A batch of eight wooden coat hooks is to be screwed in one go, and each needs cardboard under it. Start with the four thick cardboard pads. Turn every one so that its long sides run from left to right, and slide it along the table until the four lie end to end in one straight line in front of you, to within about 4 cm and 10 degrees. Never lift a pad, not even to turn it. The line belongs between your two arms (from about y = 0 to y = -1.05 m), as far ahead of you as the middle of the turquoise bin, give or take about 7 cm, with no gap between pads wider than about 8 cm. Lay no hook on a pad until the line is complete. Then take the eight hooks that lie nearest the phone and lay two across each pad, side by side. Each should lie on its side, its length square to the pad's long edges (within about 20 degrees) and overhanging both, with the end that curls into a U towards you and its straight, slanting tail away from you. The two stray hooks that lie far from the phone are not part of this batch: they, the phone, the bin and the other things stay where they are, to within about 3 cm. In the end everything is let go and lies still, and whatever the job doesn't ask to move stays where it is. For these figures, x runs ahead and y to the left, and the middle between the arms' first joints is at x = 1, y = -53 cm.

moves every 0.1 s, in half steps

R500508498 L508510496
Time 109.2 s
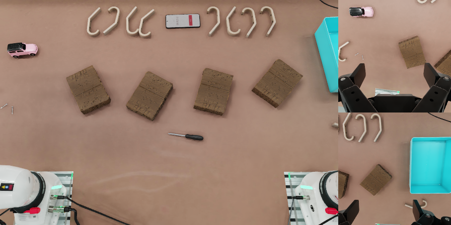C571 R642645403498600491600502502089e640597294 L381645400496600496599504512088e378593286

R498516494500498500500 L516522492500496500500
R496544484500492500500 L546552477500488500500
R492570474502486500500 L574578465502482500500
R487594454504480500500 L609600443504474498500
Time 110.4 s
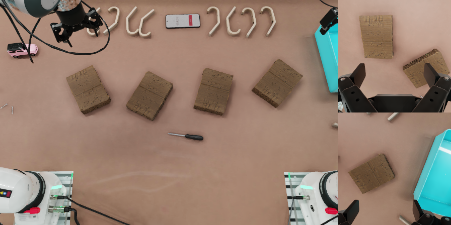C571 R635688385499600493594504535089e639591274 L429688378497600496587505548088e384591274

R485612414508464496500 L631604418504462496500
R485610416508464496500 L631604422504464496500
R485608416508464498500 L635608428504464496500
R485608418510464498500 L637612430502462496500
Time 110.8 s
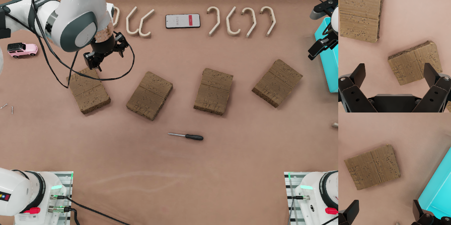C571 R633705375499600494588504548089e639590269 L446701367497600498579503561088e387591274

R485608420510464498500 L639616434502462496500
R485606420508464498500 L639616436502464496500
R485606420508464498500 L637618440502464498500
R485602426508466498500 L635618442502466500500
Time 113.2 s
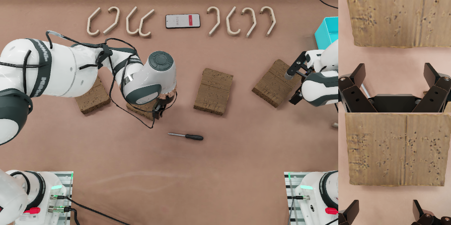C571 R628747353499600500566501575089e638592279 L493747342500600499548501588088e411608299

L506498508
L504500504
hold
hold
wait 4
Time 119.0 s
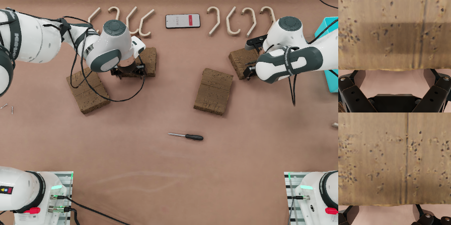C571 R594759381500600500595500530089e622606306 L455758381500600500600500498088e392614317

R504414476 L494402468
R490392464500486502500 L475388450498490500500
R479384452502472502500 L453386429500482502500
R451406425502446502500 L417418393500470502500
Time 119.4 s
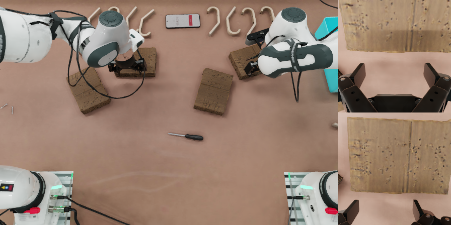C571 R593749380500600499594500534089e624602301 L456747379501600500600499501088e390608312

R431434403502426502500 L392448367500460502500
R414464385502406500500 L372472344500452502500
R406484377502394498500 L364486338504444502500
R412502385502394498500 L366498346506444502500
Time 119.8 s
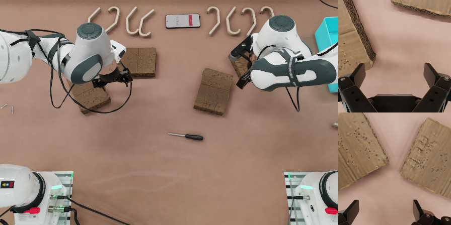C571 R576742364499600498569502573089e624597291 L441742359501600496597500523088e387597292

R421514397504400498500 L370504356508444504500
R445524425506420498500 L390516385510452504500
R465530448508438500500 L411524413510460504500
R486528472506460500500 L441522445510472502500
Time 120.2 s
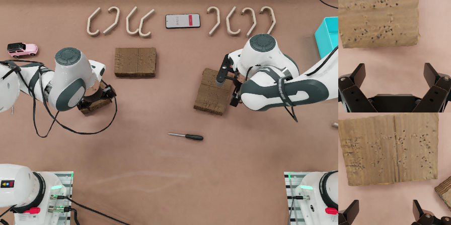C571 R565745352500600497537502593089e621597289 L427746342499600497591502541088e388592278

R498526488506474500500 L464518470508480500500
R506518498506484500500 L482508486506486498500
R506510502506488500500 L488502494506490498500
R506504502506490500500 L490500496506490498500
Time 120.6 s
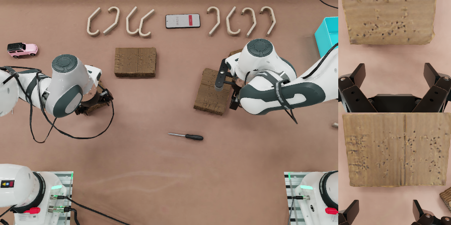C571 R564747351500600497532502595089e620598291 L424747340499600498590502544088e388592277

R506500502506490500500 L490500496506490498500
R506500502506492500500 L490500494504490498500
R506500502506492500500 L490500494504490498500
R506500502506492500500 L490500494504490498500
R506500502506492500500 L490500494504492498500
R506500502506492500500 L490500494504492498500
R506500502506492500500 L490500494504492498500
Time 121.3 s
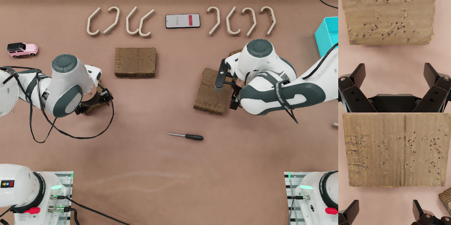C571 R564747352500600499531501595089e620598291 L424747340499600498590502544088e388592277

R508500500504494500500 L490500494504492498500
R508500498 L490500494504492498500
R506498498 L490500494504492498500
R504498498 L490498494504494500500
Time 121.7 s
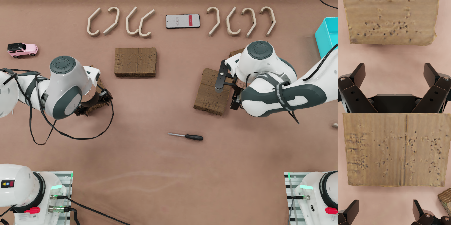C571 R565748352500600500529500596089e620598291 L424748340500600498589500546088e388592277

R504496498 L492494498
R504496498 L494492500
R504496498 L496492502
R504496500 L496492502
R504496500 L496492502
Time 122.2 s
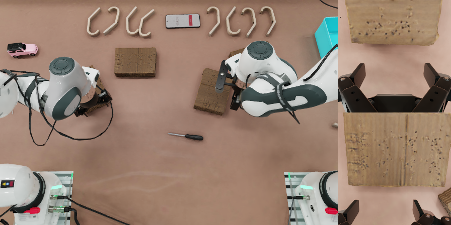C571 R565748352500600500529500596089e620598291 L424748340501600498588500547088e388592277

R504496500 L496492500
R504496498 L496492500
R502496498 L496492500
R502496498 L496492500
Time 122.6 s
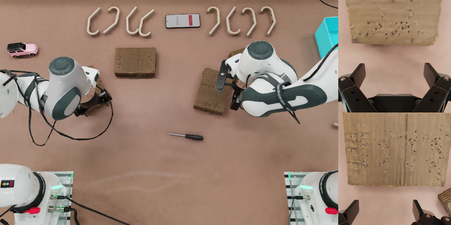C571 R565748352500600500529500596089e620598291 L424748340500600499588500547088e388592277

R502496500 L496494500
R502496500 L498494498
R502496500 L498496498
R502496500 L498496498
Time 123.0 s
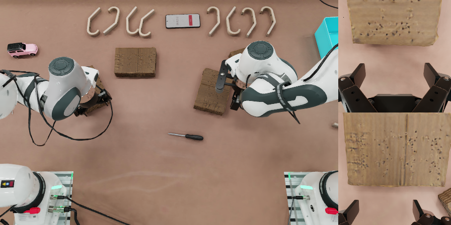C571 R565748352500600500529500596089e620598291 L423748340500600500588500547088e388592276

R502496500
R502496500
R502496498
R502496498
R502496498
R502496498
R502496498
hold
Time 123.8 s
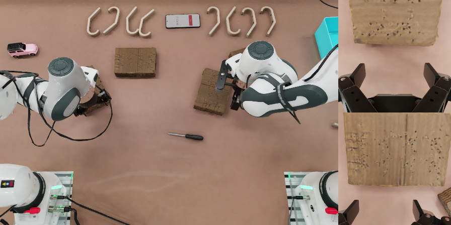C571 R565748351500600500529500596089e620598290 L423747340500600500588500548088e388592275

hold
hold
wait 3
R500508502 L502510500
R500516502 L502518500
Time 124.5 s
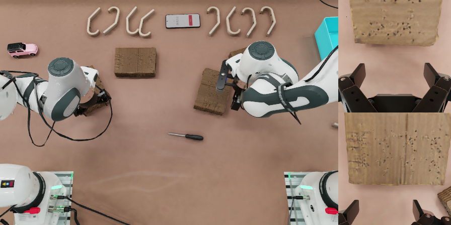C571 R565747351500600500529500596089e620598290 L423747340500600500588500548088e388592275

R500538502 L502540500
R500558502 L502562500
R496572504 L502574506
R492578506 L502580510496502496500
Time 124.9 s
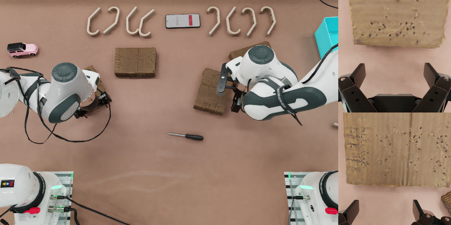C571 R566752350500600501527499596089e619599293 L422752339498600502588501548088e387593280

R472566514 L494566530494502494500
R454548521 L487548550494502494500
R422530527500518500500 L481532574496504496500
R400520527500530500500 L473520592498506498500
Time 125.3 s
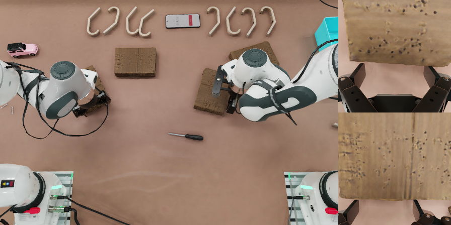C571 R562757351499600500528500596089e616602297 L420757342499600501586500550088e385595290

R382520522498550498500 L465518602498504498500
R374520516496568496500 L459520605496500500500
R370524524496580496500 L465522614496482500500
R370526532496586498500 L472524618496468500500
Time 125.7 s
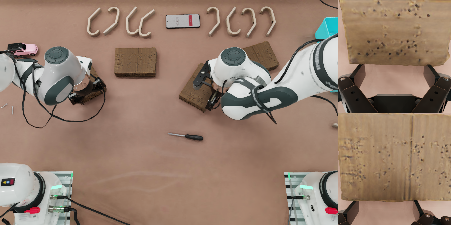C571 R546756353499600502553499585089e609606299 L415756356500600502584498554088e382597295

R373528546494588498500 L474528622494456500500
R379530558494588498500 L472530620494450500500
R385530572494588498500 L466532618494446500500
R389530583496588498500 L460532615494444500500
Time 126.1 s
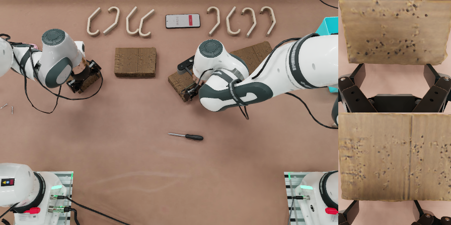C571 R528755360498600502587501550089e599614302 L410755374501600503566497575088e380601303

R399532591496588496500 L453532607492444500500
R405532595496586496500 L445532603492444500500
R421532589496574498500 L441532585492458502500
R433532581496562498500 L439532567494472502500
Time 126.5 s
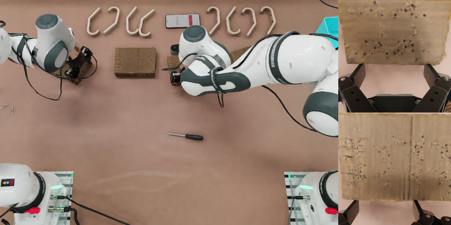C571 R517755373499600502599501512089e592623306 L403755388501600502544498590088e379605308

R453532559496540498500 L451532543494486502500
R469530540496524498500 L462532527494494502500
R478526520496512498500 L474530516494496502500
R482524506496508498500 L480528512494498502500
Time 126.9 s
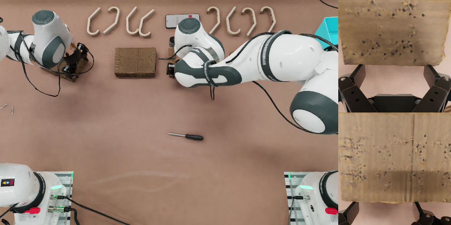C571 R514757380499600502600501501089e589629309 L400756391501600502540498591088e378606310

R484522500496508496500 L482526510494498502500
R486520498496506496500 L482526508494500502500
R486522498496506498500 L482526508494500502500
R488522498496506498500 L482528508494500502500
